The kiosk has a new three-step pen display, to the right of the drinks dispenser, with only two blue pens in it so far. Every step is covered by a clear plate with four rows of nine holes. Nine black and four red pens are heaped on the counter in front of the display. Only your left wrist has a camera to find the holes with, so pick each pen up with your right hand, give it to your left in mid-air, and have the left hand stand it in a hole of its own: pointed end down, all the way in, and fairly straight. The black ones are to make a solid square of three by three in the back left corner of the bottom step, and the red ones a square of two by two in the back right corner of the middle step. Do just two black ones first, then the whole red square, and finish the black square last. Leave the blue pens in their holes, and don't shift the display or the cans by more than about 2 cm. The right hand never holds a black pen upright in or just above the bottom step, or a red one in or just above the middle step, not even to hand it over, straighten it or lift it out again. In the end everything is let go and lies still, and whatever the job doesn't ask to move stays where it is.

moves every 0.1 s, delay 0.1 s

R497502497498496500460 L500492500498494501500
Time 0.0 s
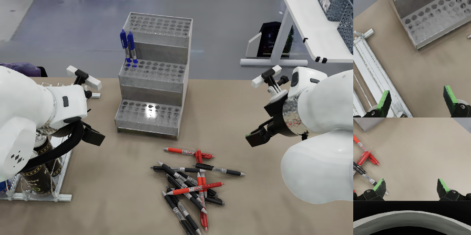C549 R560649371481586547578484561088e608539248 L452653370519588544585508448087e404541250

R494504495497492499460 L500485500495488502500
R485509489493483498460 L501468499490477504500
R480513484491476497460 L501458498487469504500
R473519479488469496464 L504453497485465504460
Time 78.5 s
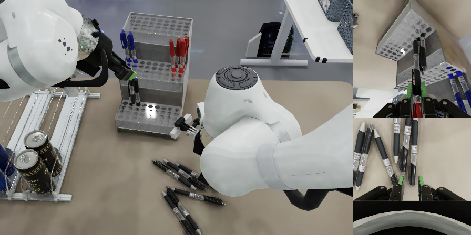C549 R531672346500600501547500588025e594543269 L480631398547581535441499581015e412544271

R471500481499484501500
R479508486499487501500
R491511495499493500500
R495509498
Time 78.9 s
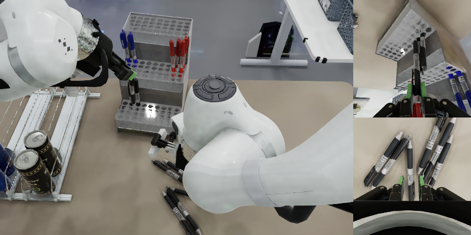C549 R521673339499600500527500596025e592543269 L480631398547581535441499581015e412544271

R500502501
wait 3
R500501501 L501500501499500499490
R500502500 L502501501
R499505500 L503502502
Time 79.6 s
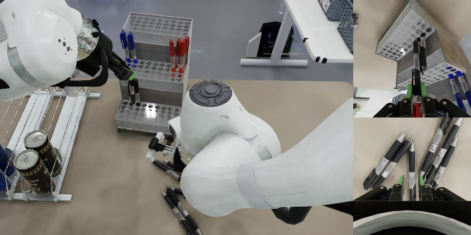C549 R520674339499600500526501596025e591543270 L480631398548581535441500581015e412544271

R499507500 L504503503498500499490
R499506500 L504502503
R499506500 L503503502
R499506500 L501505501
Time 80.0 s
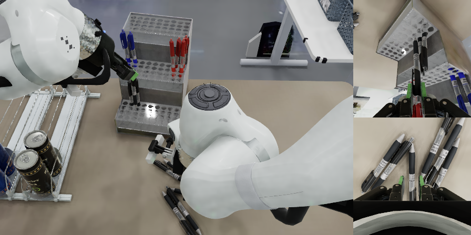C549 R520677339499600500526501596025e591544272 L481632399548581534441502580015e413544272

R499507500 L501506500
R500506500 L501506501
R500505500 L501507501
R500504500 L501507501
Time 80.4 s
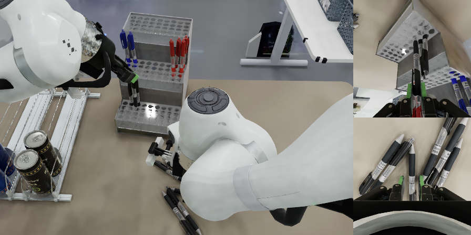C549 R520679339499600500526501596025e590545273 L481634399548581533441502580015e413545273

R500503500500500500476 L501507501
R500502500500500500476 L501506501
R500501500501500500479 L501506501
R499501500501500500490 L501505501
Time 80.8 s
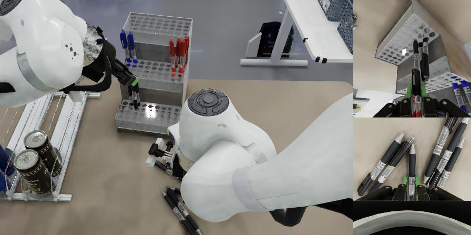C549 R520680339499600500526500596011e590545273 L481637399548581533441502580015e413545274

R500501500500500500491 L501504501
R500501499500500500491 L501503501
R500501499500500500491
hold
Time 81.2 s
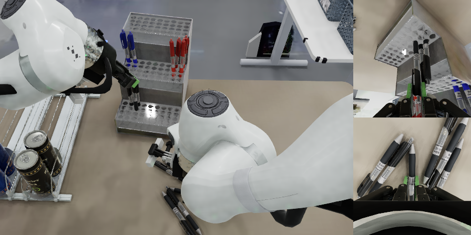C549 R520680339499600500526500596010e589545273 L481638399548581533441502580015e414545275

hold
R500496499 L501500500500500500514
R500491499 L500500500500500500506
R497478501499508505491 L500500500500500500506
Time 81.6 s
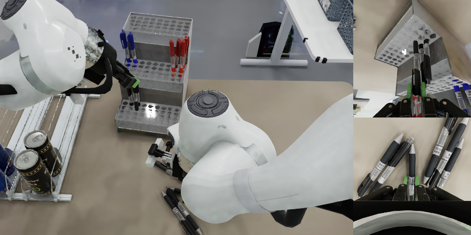C549 R520679339499600500526500596010e590544273 L481638399548581534441502581019e414545275

R495468504498516509491
R492465506495527516491 L499497500
R488469507493537520491 L498494499
R486471509490540523491 L496485493500501500513
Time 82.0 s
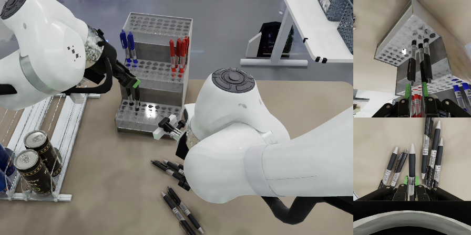C549 R516667341482598499556512582010e594542266 L481638399548581534441502580021e414545274

R485472508487540523491 L494478488500501501513
R484471508482538524491 L497474477499502501510
R484473508479536524491 L501476470499502501500
R484473509475534524491 L506478464500503500500
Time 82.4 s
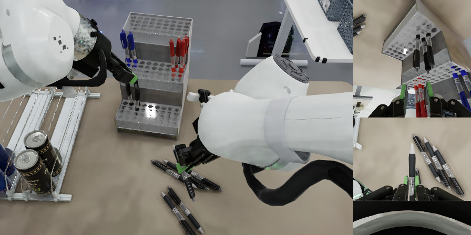C549 R510656345449586499582549530010e598541262 L480628393549581533443502582034e411543267

R483472509472533525491 L508480462501504501500
R483471509468530525491 L509480461500504501500
R483473510466528525491 L508479462500503501500
R483474511463523525491 L508479461500504501500
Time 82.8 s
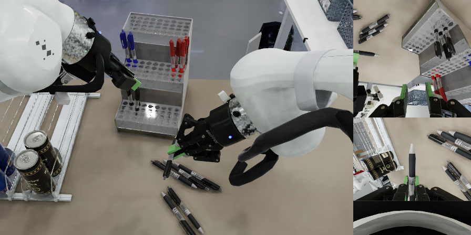C549 R504644349421561498557573462010e599541263 L485619378551581531447501585033e407541253

R483476511462521525491 L508480461500504501500
R484476512459516525491 L508480462500503501500
R484476511458513525491 L508480463500503501500
R485478511461508523491 L506485470500503501500
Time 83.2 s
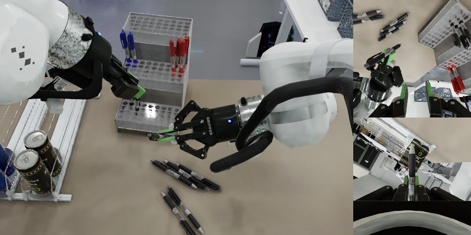C549 R497635354404526498514544412010e598543271 L489609362552581528452500588033e403541240

R488481510464506521491 L504489478
R491486506476503514491 L501497490
R495491504489501508491 L500500495
R497492502496500503491 L498502499
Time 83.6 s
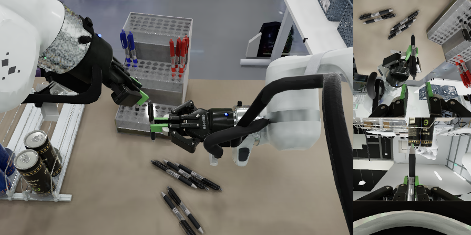C549 R493630357400501500500503400010e595546280 L491605355552581527454500589033e401543233

R499494501 L498501500
R500497501
R499497500
R499497500
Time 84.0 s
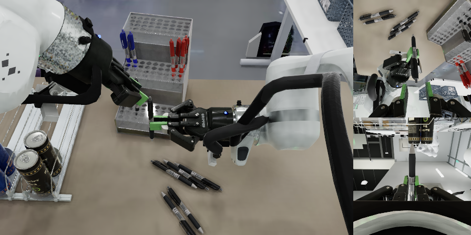C549 R493629358400500500500501400010e595546280 L491605355552581527454500589033e401543233

R499497500
R500497500
R500498500
hold
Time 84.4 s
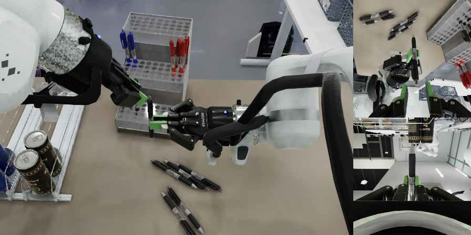C549 R493628358400499500500501400010e595546280 L491605355552581527454500589033e401543233

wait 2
L502503501500501500500
L504507502
L509515506500501501500
L513519508
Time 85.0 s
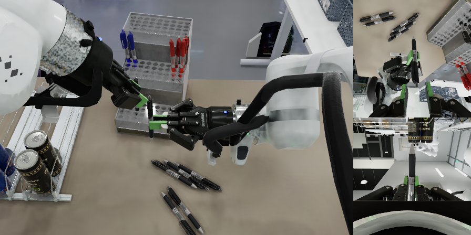C549 R493628358400499500500501400010e595546280 L491608355551582526455500589033e401542234

L512517508
L509511506
L506505503501500499466
L504503502501500499466
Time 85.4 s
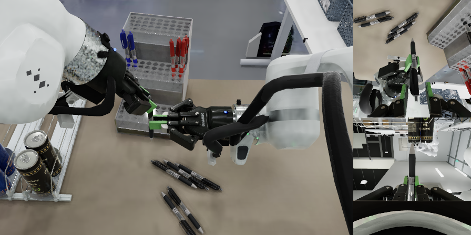C549 R493628358400499500500501400010e595546280 L495614357551582526455499589032e404542239

R500499500 L502500501501500500469
L501499501500500500480
R499498498500500500519 L499498502500500500485
R500497498500500500519 L499498502500500500485
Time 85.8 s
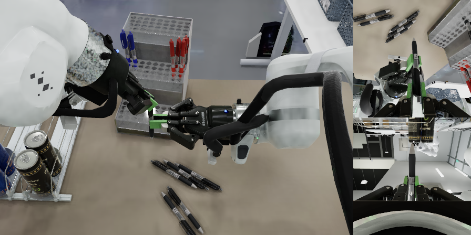C549 R493628358400499500500501400010e595546280 L496614357551582527455499589015e404541240

R507497499500500500519 L499498503501500500485
R514499501500500500509 L500498501
R523503497507499496500 L493501510500499500490
R526505491513499491500 L486504518500498500490
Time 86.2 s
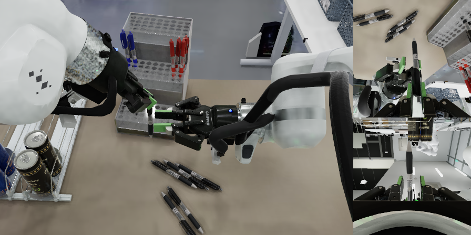C549 R496627357400500499501503400029e597545277 L495613358551582527455499589015e404541240

R523509481525496482500 L474512534500496499490
R519513473535493476500 L468516542500495499490
R515518470538488472500 L463518547500495499490
R515522469539484471500 L465516547500495499490
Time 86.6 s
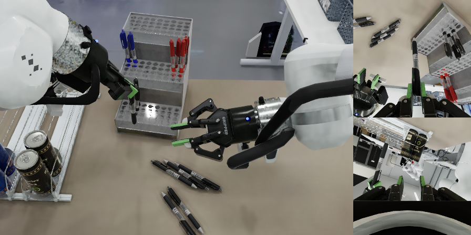C549 R506632348404529496517543411029e602541264 L482619372549582530448499586015e405541247

R515524471535478471500 L467516547501495498490
R516525471532475472500 L468518546501495499490
R517527472528471472500 L482516542500496499490
R516528472525470472500 L495513538
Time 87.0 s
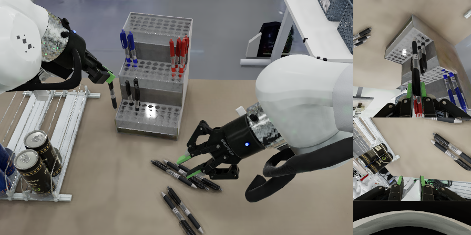C549 R512642334428569491565563457029e605539249 L467626391547581535442500581015e407542260

R516529474519468472500 L509510531
R515530475516467472500 L512509526
R516532476512465472500 L511505515
R515532476509464471500 L507503509
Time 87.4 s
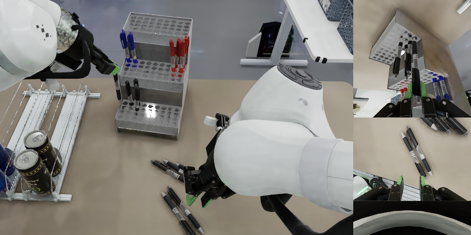C549 R519656321469594488593533516029e603540246 L470630403548581534441500581015e410544271

R512530482505471477500 L502501503
R508527488502478482500 L501500502
R504519495501488491500 L501501501
R499511500501496497500 L501501501
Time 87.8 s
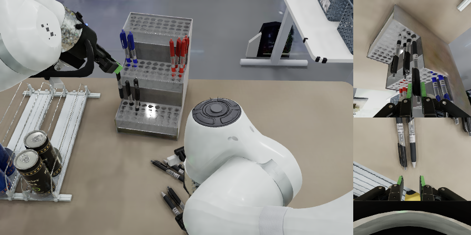C549 R525668313505599489584502554029e597540252 L470631404548581535441500581015e411544273

R499503503
R499502501
R498501501
R498500501
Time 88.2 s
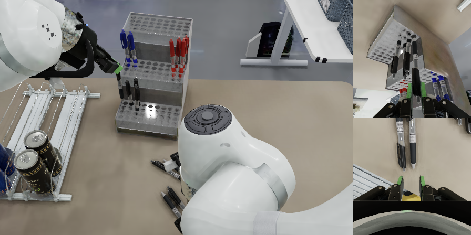C549 R525670313507599490583500556029e596540254 L471631404548581535441500581015e411545273

R498500501
hold
hold
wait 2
R500501500501500501481 L501500501
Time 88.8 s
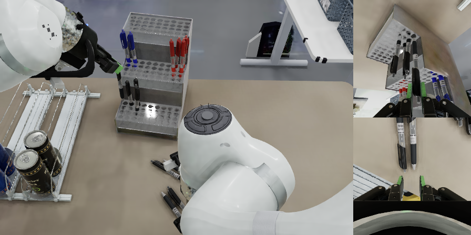C549 R524670313506599490583501556029e596540254 L471631404548581535441500581015e411545273

R501502500503499502481 L502501501
R503504500505498503484 L503503502
R504505500507497505494 L504504502
R503506500505498504500 L503505501
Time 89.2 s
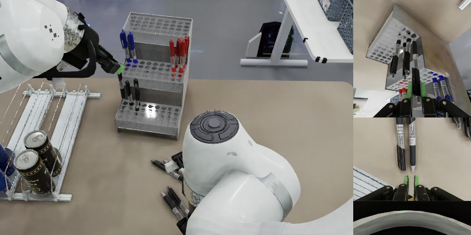C549 R525671314503600495582500558010e597540253 L472632405548581535441500581015e412545274

R502507499 L501506500
R499504500 L499505500
R499505500 L499505500
R500506500 L500506500
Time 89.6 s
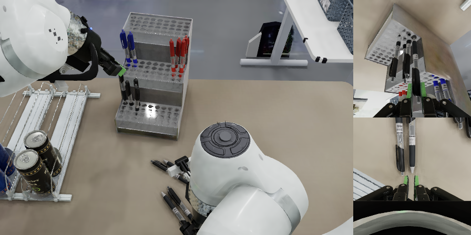C549 R525674314501600498581501558010e597540251 L472634405548581535441500581015e412545275

R500507501 L500506499
R500507501 L500506499
R501507501 L500506499
R500506500 L500506500
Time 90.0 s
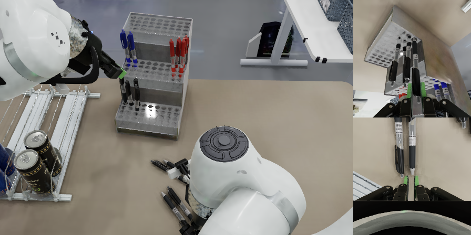C549 R525677314501600498581501558010e596540253 L472636405548581535441500581015e413546276

R500506501 L500504500
R500506501 L500502500
R500505501
R499503502501500500508
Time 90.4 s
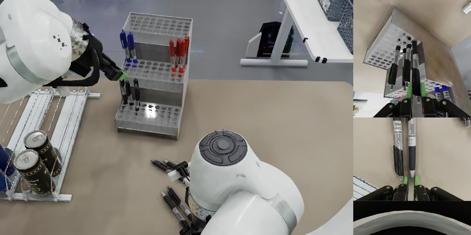C549 R525679314501600498581501558010e595541255 L472638405548581535441500581015e413546277

R499502503501500500508 L500501499
R498502505501500500506
R496501506
R497500505
